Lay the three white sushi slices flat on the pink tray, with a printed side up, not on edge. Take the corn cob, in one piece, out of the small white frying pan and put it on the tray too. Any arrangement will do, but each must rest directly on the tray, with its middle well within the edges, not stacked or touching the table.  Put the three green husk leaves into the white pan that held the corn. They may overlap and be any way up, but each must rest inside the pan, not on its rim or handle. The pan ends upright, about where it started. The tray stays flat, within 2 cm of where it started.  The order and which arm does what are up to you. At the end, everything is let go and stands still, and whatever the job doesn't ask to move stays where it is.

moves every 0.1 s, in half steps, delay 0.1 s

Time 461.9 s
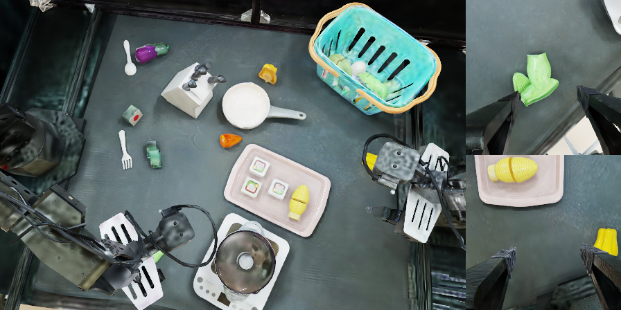C575 R565639270468594514544501590061 L456660239503600498556497417055

L490574501505490509500
L493548501504496507500
L494532502504498505500
L494524505504500505500
L494522505504500505500
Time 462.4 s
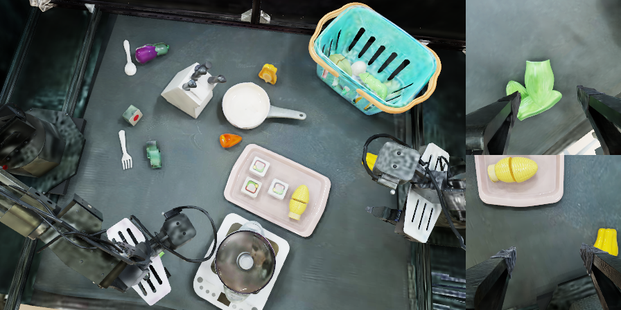C575 R565639270468594514544501590061 L455665239501600497558497419055

L494522505504500505500
L494520505504500505500
L497516503
L497508503
L498506501
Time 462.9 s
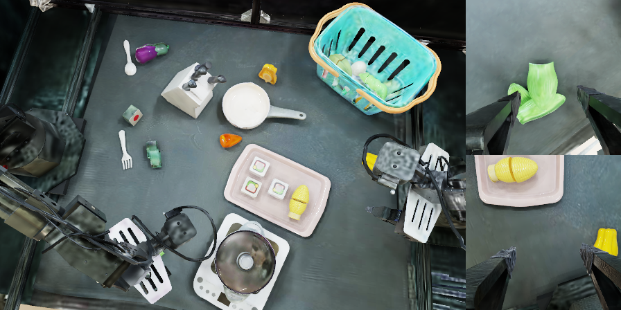C575 R565639270468594514544501590061 L455667239500600499558499419055

hold
hold
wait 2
L498514507500494500500
L499528514500488500500
L499534511500490500500
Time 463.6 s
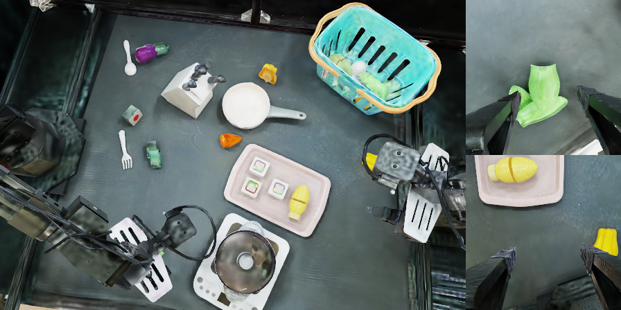C575 R565639270468594514544501590061 L454670240500600499560499420055

L501532507
L500528503
L500524500
L500518503
L497516503
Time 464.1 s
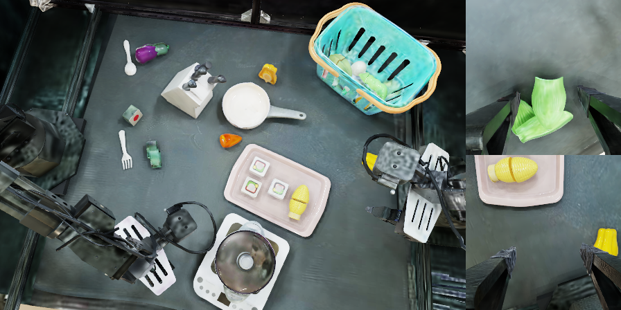C575 R565639270468594514544501590061 L455673241500600498562499422056

L498514501
L501514502
L497516503503500500495
L500514503503500500495
L497514503501500502494
L498512501501500502494
L497514500501500502494
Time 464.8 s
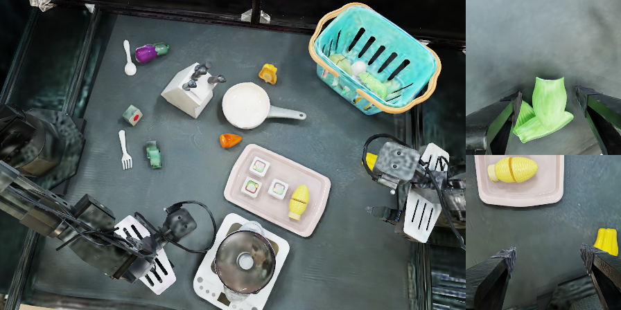C575 R565639270468594514544501590061 L455673241500600499563499422050

L497514500503502500494
L497512500503502500494
L499510498500502500494
L499512498500502500494
L497512500500502500494
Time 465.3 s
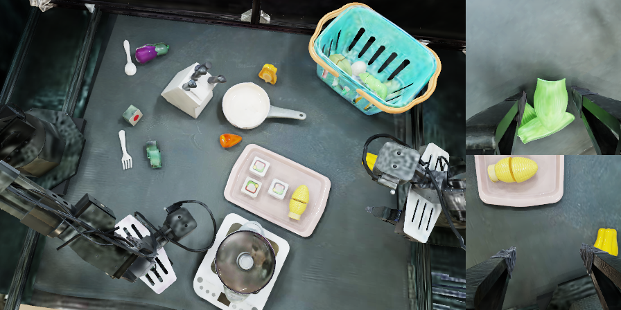C575 R565639270468594514544501590061 L455673241500600499563500422042

L496510498500502500494
L494508500502504499494
L495508497502502499494
L496508498500502500494
L496508498501502502494
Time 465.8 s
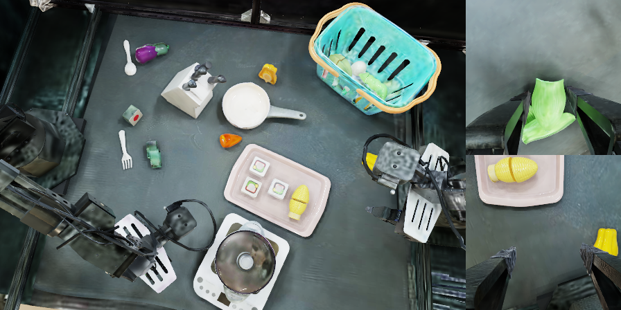C575 R565639270468594514544501590061 L455673242500600499563500422033

L497508497500500500494
L497506497500502500495
L497508497500502500495
L497506497500502500507
L497508497
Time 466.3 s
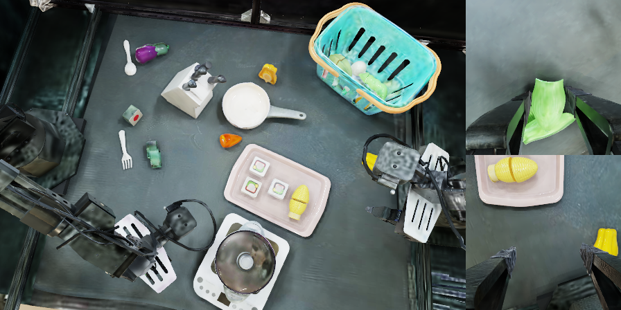C575 R565639270468594514544501590061 L455673242500600499563500422032

L496508498
L497508497
L497508497
L497508497
L497508497
L497506497
L497490497
L497472497
L497448497
L503424492
L508424488
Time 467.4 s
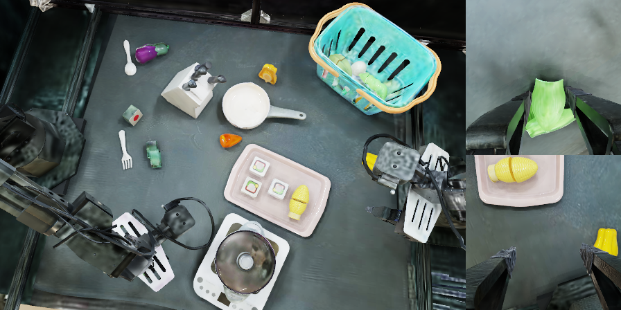C575 R565639270468594514544501590061 L453667243497600501563503422032

L509434487496502495500
L505456488496502495500
L507470486496502495500
L508478488496502495500
L509480487496502495500
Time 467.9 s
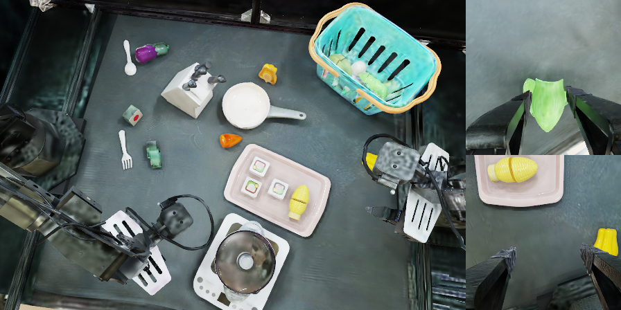C575 R565639270468594514544501590061 L453663243497600501563503422032

L508482485496502495500
L507482486495502494500
L505486490496502495500
L502492493
L502496496
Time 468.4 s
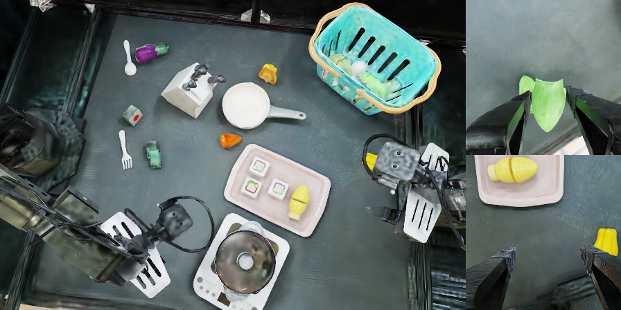C575 R565639270468594514544501590061 L454661242499600500563500422032

hold
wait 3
L512492516
L520486533500502500500
L540474561500504500500
L556468586500502500500
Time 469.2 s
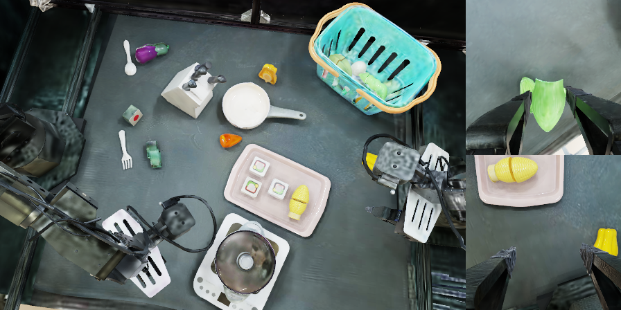C575 R565639270468594514544501590061 L457659245499600499559500419032

L570458609500502500500
L574452619500504500500
L575450623500504500500
L577448626500504500500
L578448623500506500500
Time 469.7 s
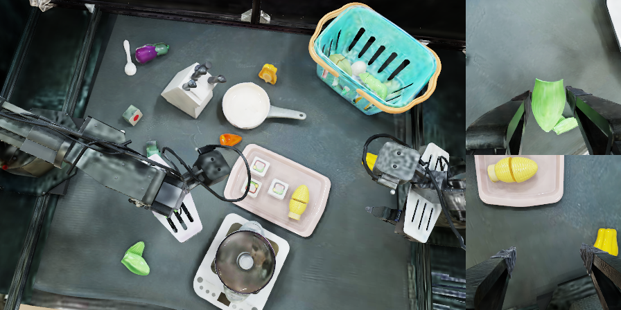C575 R565639270468594514544501590061 L472648270500600499553499416032

L577452626501504502500
L575458623501504504500
L576460625501504504500
L576460625500506503500
L575460626500506503500
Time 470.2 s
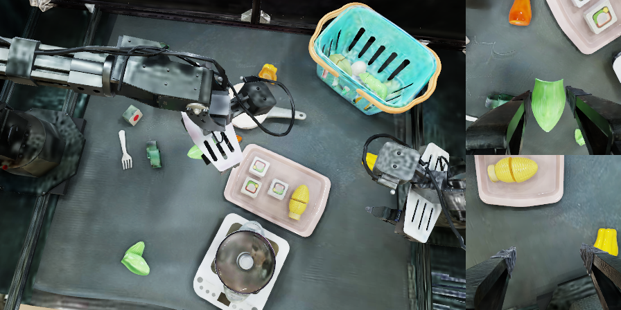C575 R565639270468594514544501590061 L489636297500600499547499412032

L576466627500506503500
L577472629500506503500
L570518617500508500500
L563562607500510500500
L540610571498510501500
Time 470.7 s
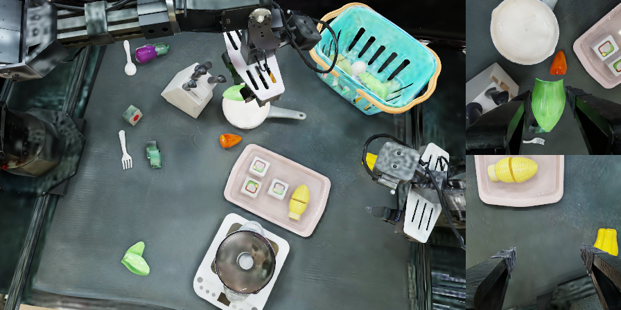C575 R565639270468594514544501590061 L505634322500600500539500408032

L523634538500508500500
L507646515498508501500
L500652506500508503500
L493628501498506504500
L491604502
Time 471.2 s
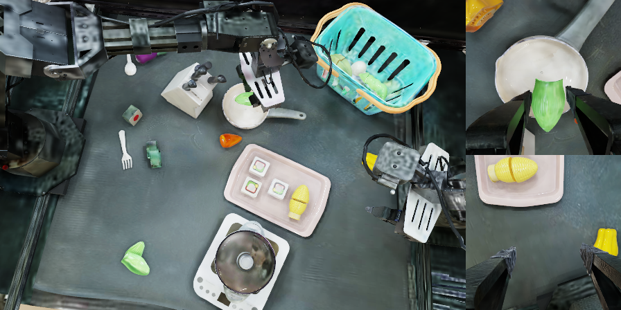C575 R565639270468594514544501590061 L509661327501600500532500405032

L491574502
L491558502
L490538501
L489526502
L489518502
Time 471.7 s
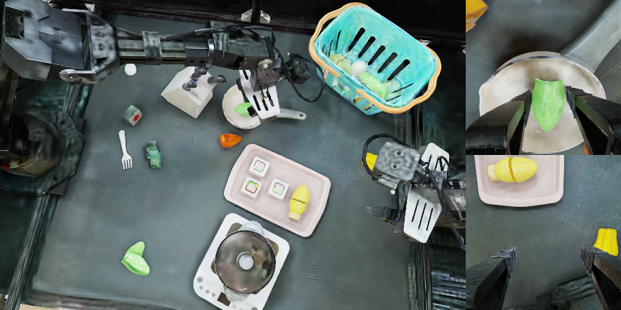C575 R565639270468594514544501590061 L509670327501600500532499405032

L491514502
L491514502
L491514505
L491514502
L494506502
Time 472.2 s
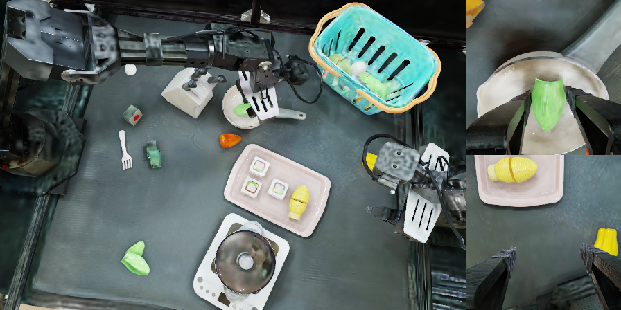C575 R565639270468594514544501590061 L509672327500600500532500405032

L497502503
hold
hold
hold
hold
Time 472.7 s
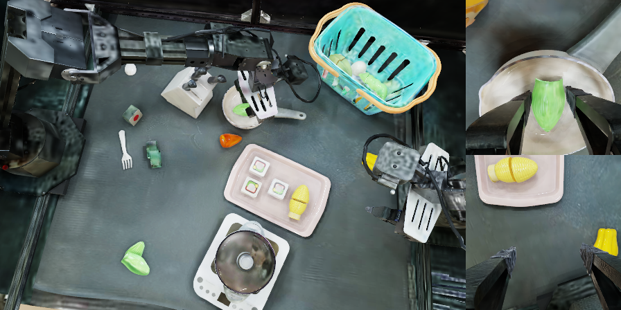C575 R565639270468594514544501590061 L508672327500600499532499405032

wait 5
L499498498500502500514
L500498500502502499514
L500498500502502499509
hold
hold
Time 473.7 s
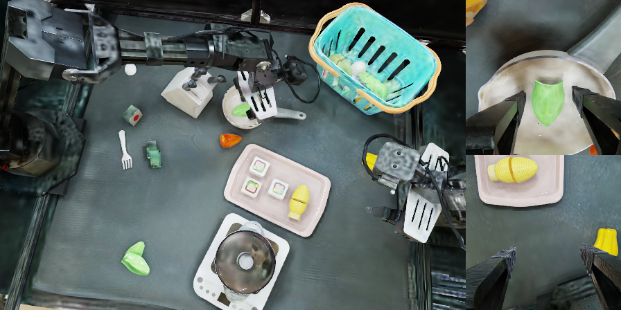C575 R565639270468594514544501590061 L508673327499600499532500405045

hold
L502476499
L500456500
L501414502500508497510
L510374499501516492510
L513338497502522487505
L509326495502526487500
L491334465501534486500
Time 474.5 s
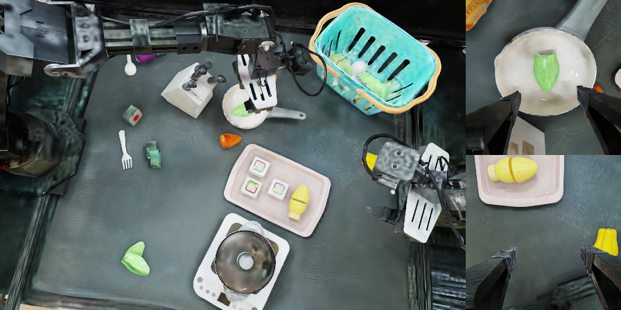C575 R565639270468594514544501590061 L506649327499600499517499402054

L470348438500540484500
L449406399500540484500
L428464372499538490500
L423508365501536492500
L420528368501532492500
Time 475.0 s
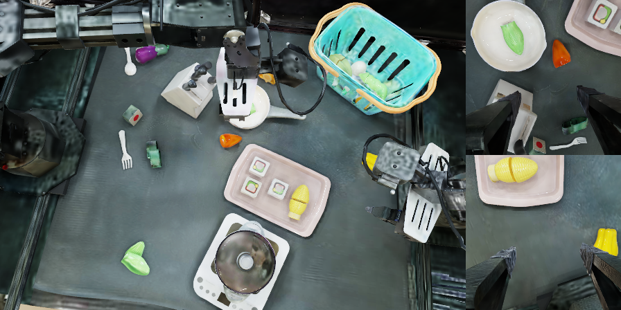C575 R565639270468594514544501590061 L493637305506600498489499401054

L418538372501530492500
L418540375499530493500
L418542375499528493500
L418544375499528493500
L417544374499528493500
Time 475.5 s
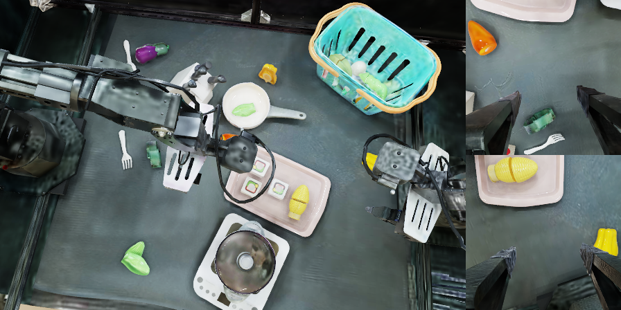C575 R565639270468594514544501590061 L475647278511599496467500405054

L418546375499528493500
L417546376500528494500
L418546378500530494500
L418548378500530494500
L418552381500532494500
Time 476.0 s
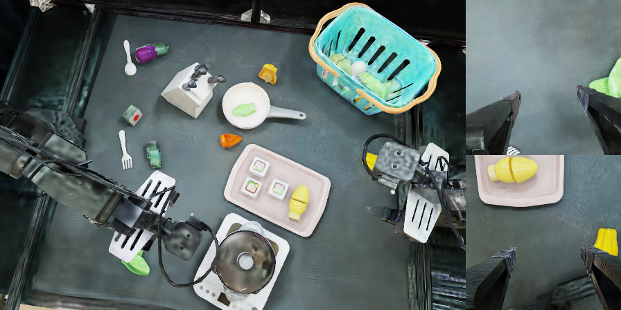C575 R565639270468594514544501590061 L459655253514599494450502414054

L428556396500530494500
L438560413502524496500
L460556447503514497500
L475550474503508500500
L488534492
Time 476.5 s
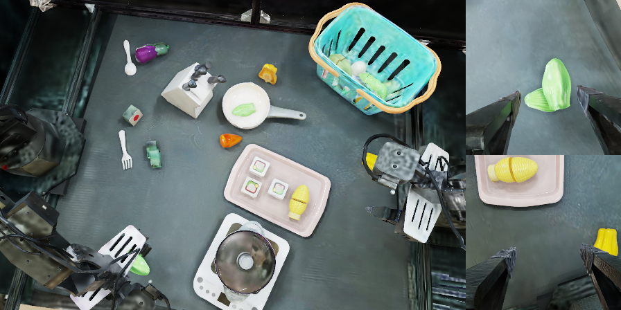C575 R565639270468594514544501590061 L448665236517598491436504423054

L494520500
L494514500
L494514502
L494512500
L494512500
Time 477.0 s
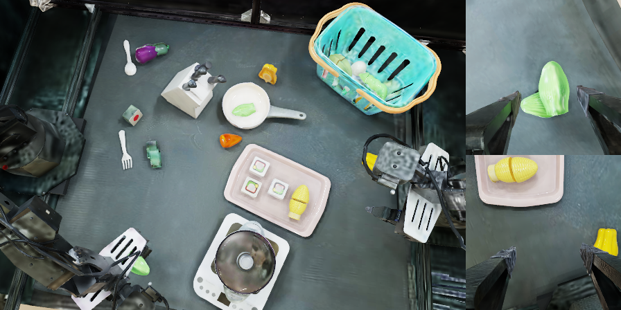C575 R565639270468594514544501590061 L448666236517598491436504423054

L496508501
L496506501
hold
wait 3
L501514492500508500500
L501530486500516500500
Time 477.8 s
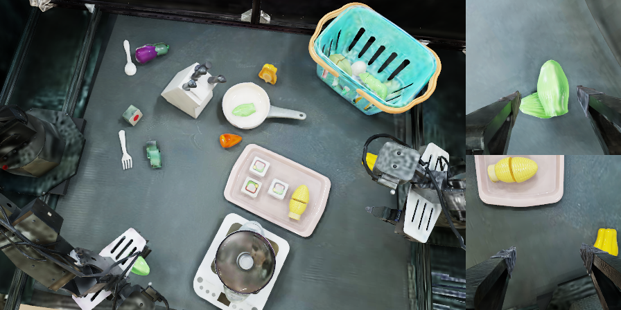C575 R565639270468594514544501590061 L447669235516598492434504425054

L501534489500512500500
L500530494
L500526500
L500522500
L500500500500500500500
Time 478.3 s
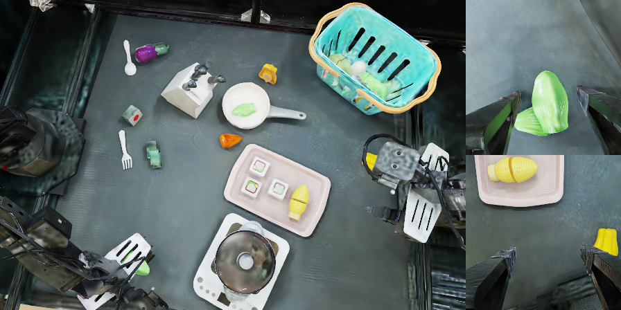C575 R565639270468594514544501590061 L448673234516598490432504426054

L500500500
L499492498
L500490500
L502496499
L503498497499502498500
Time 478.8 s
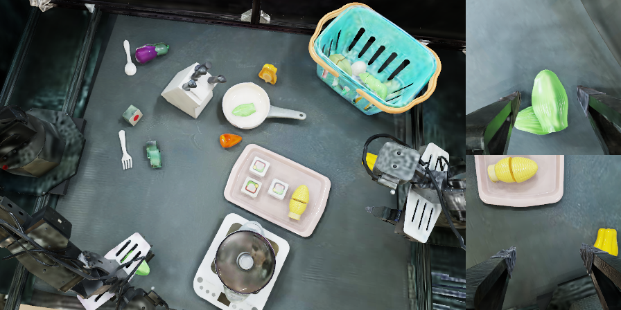C575 R565639270468594514544501590061 L447673234515598491433504426054

L503500497500504500500
L505504496
L502504499500504500495
L502504499500502500495
L503504500500502500494
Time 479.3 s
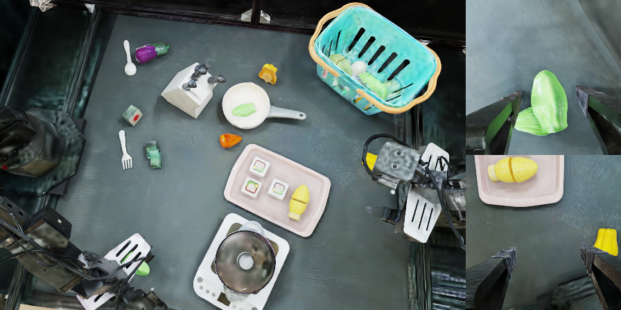C575 R565639270468594514544501590061 L447673233515598490431504427050

L504504502500502500494
L504504502501500502494
L504502505501500502494
L505504506503500500494
L507502505502500499494
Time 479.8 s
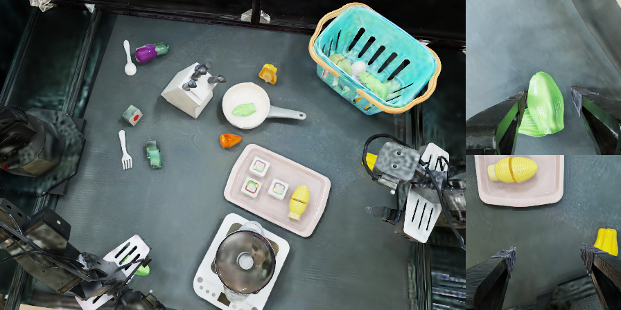C575 R565639270468594514544501590061 L447673233515598490431503428040

L507502508503500500494
L508502506503500500494
L509502508503498500494
L509502508503498500494
L509504508501498502494
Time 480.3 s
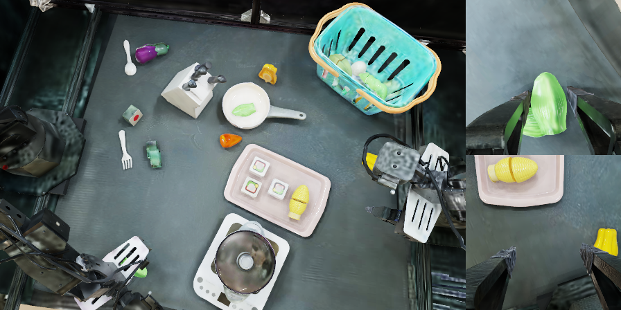C575 R565639270468594514544501590061 L446673232515598490430503428034

L508502506500498500495
L508502506502500499507
L507502508
L509502508
L508502509
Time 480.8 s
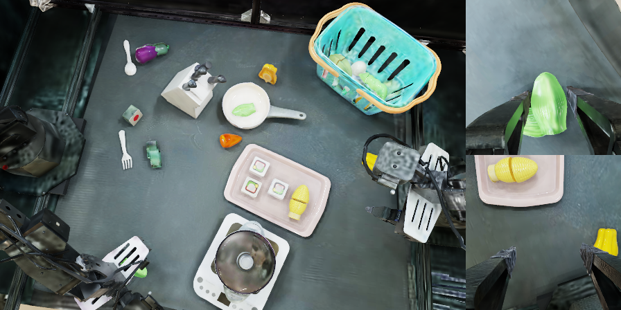C575 R565639270468594514544501590062 L446673233515598491430504428034

L507504508
L508502509
L508504509
L508504509
L508502506
L507504508
L508486509
L506468510
L506446510
L511426504
L515428495496498498507
L516438494
L515456493495498497500
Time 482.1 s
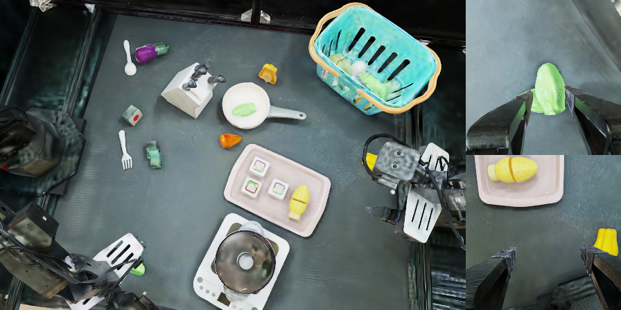C575 R565639270468594514544501590061 L445664235513599493431504428029

L500500500500500500507
L500500500
hold
L501498502500500500507
L504496502
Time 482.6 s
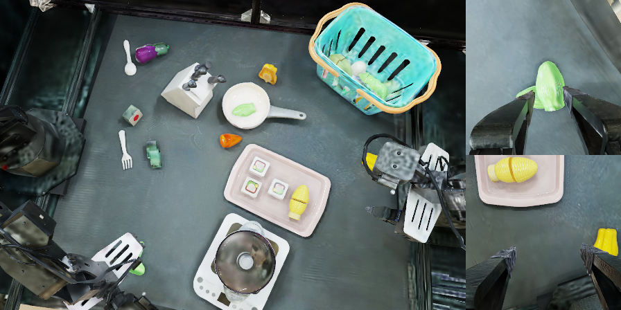C575 R565639270468594514544501590061 L446664235513599493431504428025

L504496502
L503496500500500500507
L504498502
L501498502
L504496499499500498507
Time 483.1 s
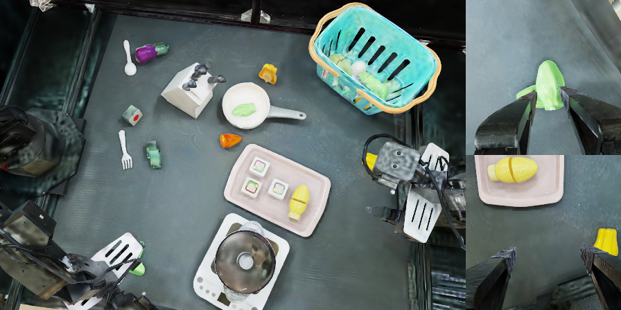C575 R565639270468594514544501590061 L445664235513599493431504428022

L502496499
hold
L504496499499500498507
L502496499
hold
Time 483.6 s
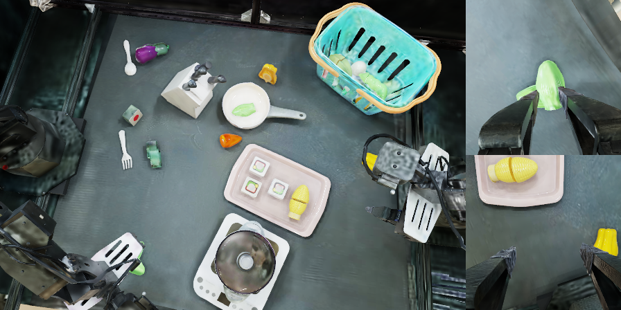C575 R565639270468594514544501590062 L445664235513599493431504428017

L502498499499500498507
hold
hold
L498500501501498502507
hold
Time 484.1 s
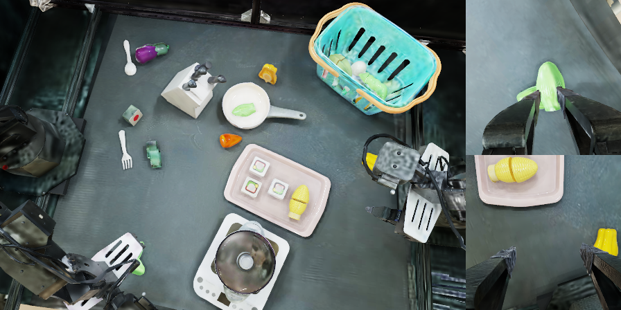C575 R565639270468594514544501590062 L446663235513599493431504428013

hold
L502500499500500500507
hold
hold
L502500499500500500507
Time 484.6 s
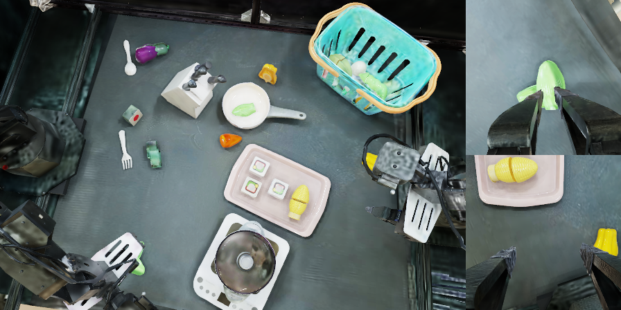C575 R565639270468594514544501590062 L446663235513599493431504428009

hold
hold
L502500499500500500507
hold
hold
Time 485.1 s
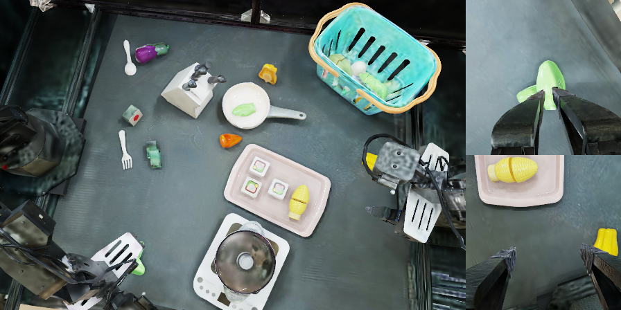C575 R565639270468594514544501590062 L446663235513599493431504428005

L500500500500500500507
hold
hold
L500500500500500500507
hold
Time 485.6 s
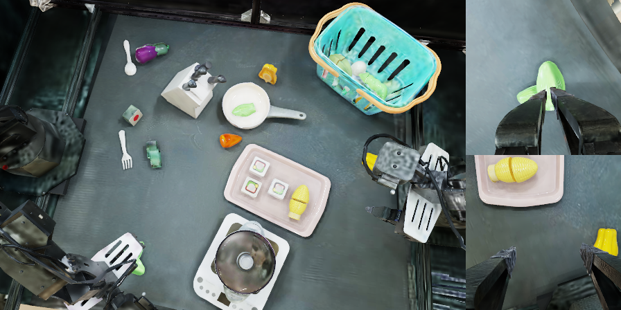C575 R565639270468594514544501590062 L446663235513599493431504428001

hold
L500500500500500500507
hold
L488510510505490493540
L472520519509478489540
L464526523509480487531
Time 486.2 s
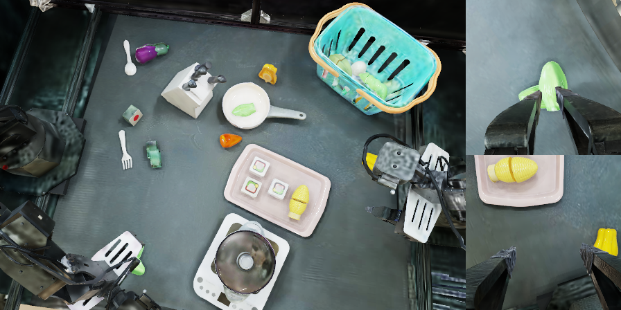C575 R565639270468594514544501590062 L445665236517599497438508422032

L464524523509484487512
L478514517508492491500
L485508510505498496500
L491504508
L492502507
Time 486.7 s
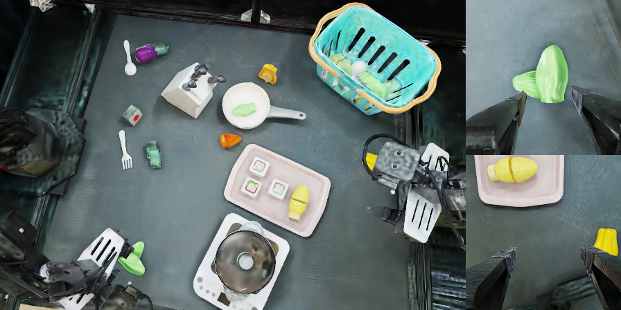C575 R565639270468594514544501590062 L441667238523597502445514418043

L492502509
L491502508
L493502504
L496500501
hold
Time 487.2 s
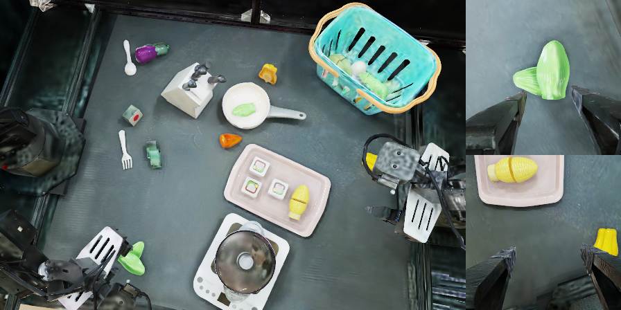C575 R565639270468594514544501590062 L440668239522597503444515418043

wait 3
L498514501502498499500
L496528501503496497500
L496532501
L495530504
L497528503
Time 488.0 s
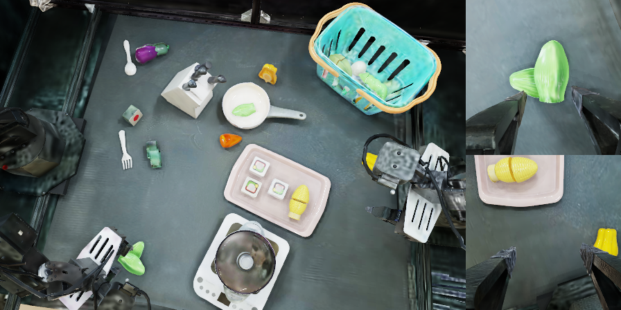C575 R565639270468594514544501590062 L440671239524597503446516417043

L498526504
L500520503
L497514503
L498512504503500503495
L498512504503500503495
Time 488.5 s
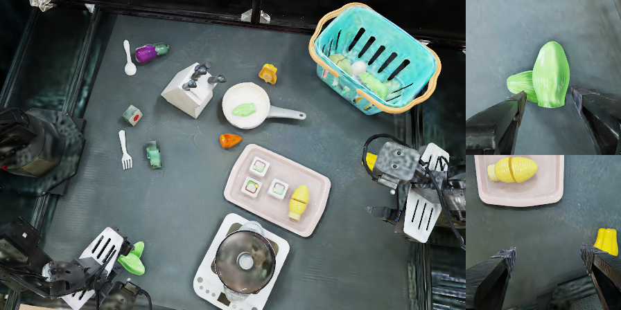C575 R565639270468594514544501590062 L440672238524597503446516417042

L498512504503500503494
L497512505504500502494
L498512507504500502494
L498512507504500502494
L499510508505498503494
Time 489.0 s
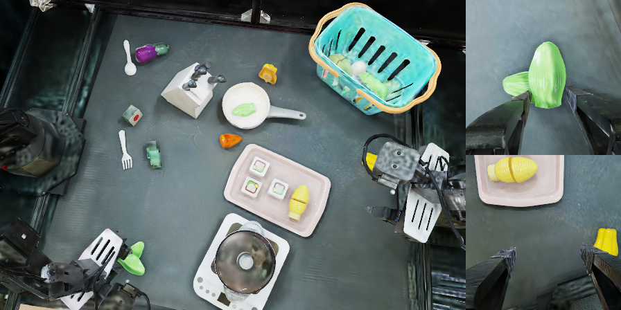C575 R565639270468594514544501590062 L439672238525597502445516418032

L501510510505498503494
L502508509504498502495
L502508509504498502495
L502508509504500502507
L502508509
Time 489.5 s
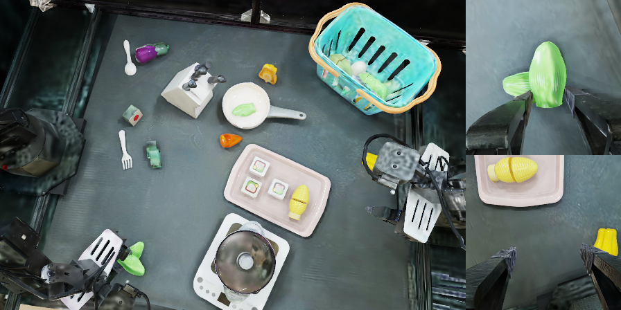C575 R565639270468594514544501590062 L439672238524597502445516418031

L502508509
L502508509
L502508509
L502508509
L501508507
L502508509
L501502507
L502496509
L502492509
L502488506
L504482502
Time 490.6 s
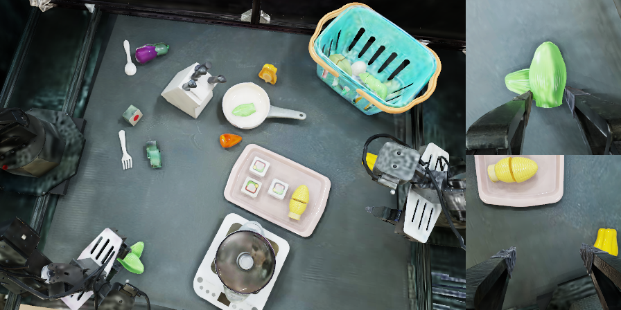C575 R565639270468594514544501590062 L439672239523597506445518419031

L506478498
L509478492
L509482489493498498500
L509484489495498497500
L511486488495498497500
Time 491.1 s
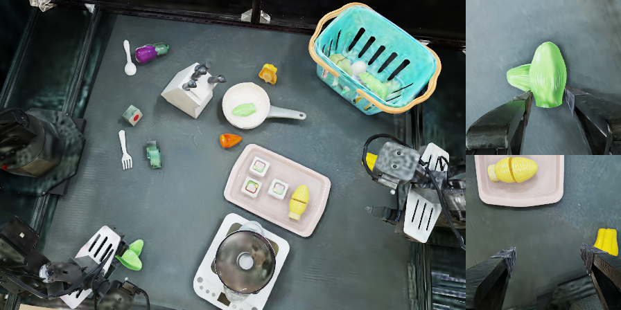C575 R565639270468594514544501590062 L438671240522597506445518418031

L511486488
L509486489
L509488489
L505492493
L503496497
hold
